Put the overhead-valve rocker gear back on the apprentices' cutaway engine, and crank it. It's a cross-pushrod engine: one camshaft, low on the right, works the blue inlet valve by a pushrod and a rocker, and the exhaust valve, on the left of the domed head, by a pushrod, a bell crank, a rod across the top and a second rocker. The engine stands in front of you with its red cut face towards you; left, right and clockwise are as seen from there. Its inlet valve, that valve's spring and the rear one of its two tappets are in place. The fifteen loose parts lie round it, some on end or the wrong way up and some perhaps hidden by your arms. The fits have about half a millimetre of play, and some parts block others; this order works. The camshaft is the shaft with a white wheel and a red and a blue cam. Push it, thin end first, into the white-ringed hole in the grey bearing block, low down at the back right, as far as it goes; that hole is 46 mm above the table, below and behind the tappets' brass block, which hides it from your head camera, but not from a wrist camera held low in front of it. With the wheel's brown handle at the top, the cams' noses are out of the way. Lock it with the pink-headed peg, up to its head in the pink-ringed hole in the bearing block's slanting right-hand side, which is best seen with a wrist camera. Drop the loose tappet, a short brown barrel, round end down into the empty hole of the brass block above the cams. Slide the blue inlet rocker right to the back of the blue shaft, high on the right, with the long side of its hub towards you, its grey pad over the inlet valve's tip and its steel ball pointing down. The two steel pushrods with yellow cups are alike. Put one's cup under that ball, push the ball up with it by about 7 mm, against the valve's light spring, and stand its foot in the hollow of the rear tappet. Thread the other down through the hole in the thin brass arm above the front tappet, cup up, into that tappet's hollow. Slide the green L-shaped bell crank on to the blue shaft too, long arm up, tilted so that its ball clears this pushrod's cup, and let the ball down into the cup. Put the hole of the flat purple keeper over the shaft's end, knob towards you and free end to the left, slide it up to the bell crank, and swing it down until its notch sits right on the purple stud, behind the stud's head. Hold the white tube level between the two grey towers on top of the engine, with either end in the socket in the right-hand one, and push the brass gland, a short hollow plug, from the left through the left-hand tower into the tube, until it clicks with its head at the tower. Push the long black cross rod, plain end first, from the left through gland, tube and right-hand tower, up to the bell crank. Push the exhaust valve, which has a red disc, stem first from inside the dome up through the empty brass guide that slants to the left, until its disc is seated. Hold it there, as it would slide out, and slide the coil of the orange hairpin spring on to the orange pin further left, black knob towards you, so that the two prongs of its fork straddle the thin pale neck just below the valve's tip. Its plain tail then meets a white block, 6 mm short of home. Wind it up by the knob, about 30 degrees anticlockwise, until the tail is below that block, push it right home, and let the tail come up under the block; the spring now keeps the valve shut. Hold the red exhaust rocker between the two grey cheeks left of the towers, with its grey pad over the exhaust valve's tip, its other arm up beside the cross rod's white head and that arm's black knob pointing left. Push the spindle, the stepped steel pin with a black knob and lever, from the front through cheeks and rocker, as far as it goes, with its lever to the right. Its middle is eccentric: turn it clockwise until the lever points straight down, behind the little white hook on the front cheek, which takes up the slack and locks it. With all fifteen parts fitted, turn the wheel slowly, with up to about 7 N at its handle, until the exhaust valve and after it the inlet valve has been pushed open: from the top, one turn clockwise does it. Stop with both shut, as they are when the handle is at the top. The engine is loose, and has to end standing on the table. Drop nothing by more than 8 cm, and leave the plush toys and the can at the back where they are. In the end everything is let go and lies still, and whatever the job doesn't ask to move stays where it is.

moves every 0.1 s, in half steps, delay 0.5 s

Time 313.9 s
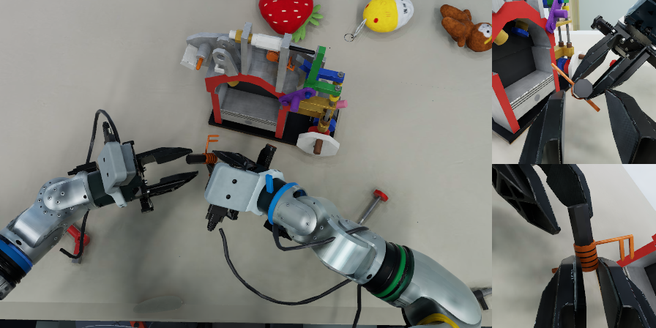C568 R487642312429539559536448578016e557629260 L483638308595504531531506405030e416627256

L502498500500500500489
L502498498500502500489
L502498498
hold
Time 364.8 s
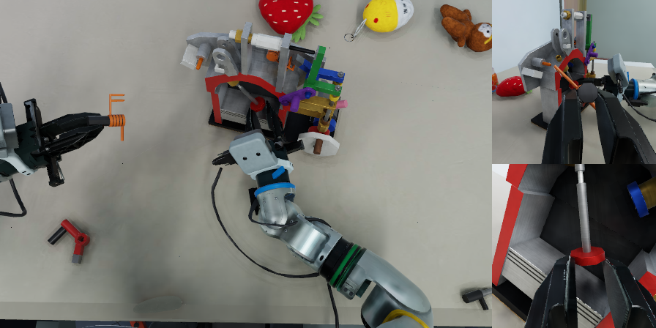C568 R505646336483498599588454514023e547638260 L453623316594487533533499406012e413621256

R514518497494504496490
R516520499494506494490
R516518499496504494490
R516520499494506494490
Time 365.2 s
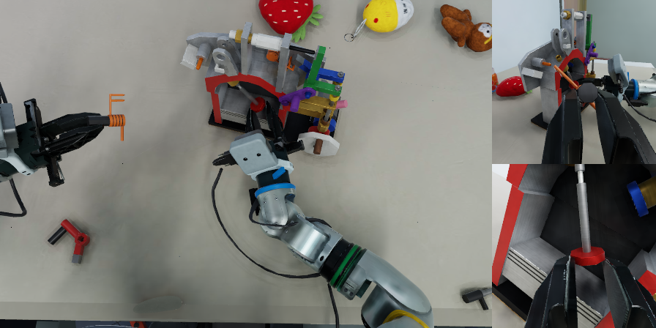C568 R505646336483498599588454514023e547638260 L453623316594487533533499406012e413621256

R516520499494504496490
R516520499494504496490
R516520499494504496490
R516518499494506496490
R514518497496506496490
R512514499496504496490
R508510502494502496490
R508508500494502496490
R510510501494504496490
R508508502
R508506502
R506504504
R502502504
R500504502
R500506500
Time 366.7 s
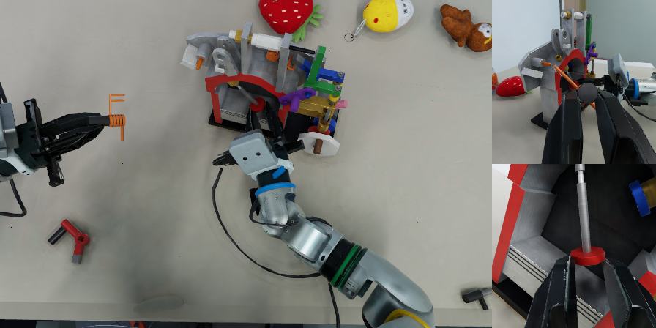C568 R505646336483499599587453515023e547637260 L453623316594487533533499406012e413621256

R500504496
R502504492
R504502492
R506500492
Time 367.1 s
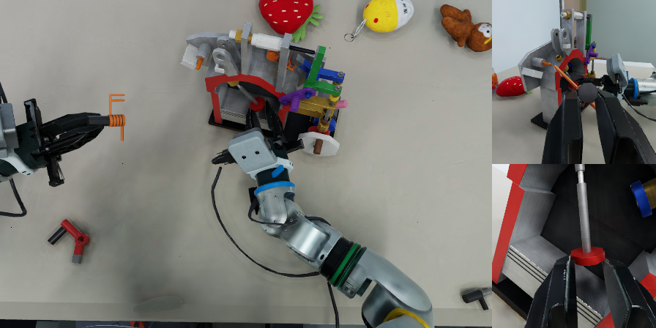C568 R505646336484500599587453514023e547637261 L453623316594487533533499406012e413621256

R506502496
R508500500
R508500504
R508502508
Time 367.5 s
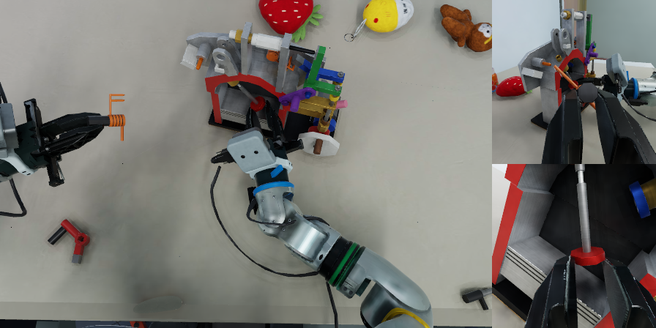C568 R505646336485500599587453513023e547637261 L453623316594487533533499406012e413621256

R506502510
R506504510
R504506508
R500506506
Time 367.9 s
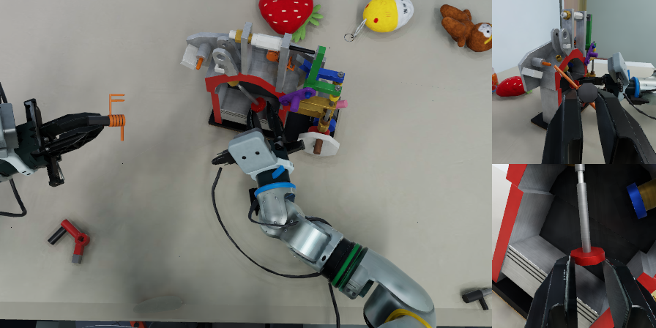C568 R506646335484501599587453515023e547637261 L453623316594487533533499406012e413621256

R498504500
R498506496
R502504494
R504504494
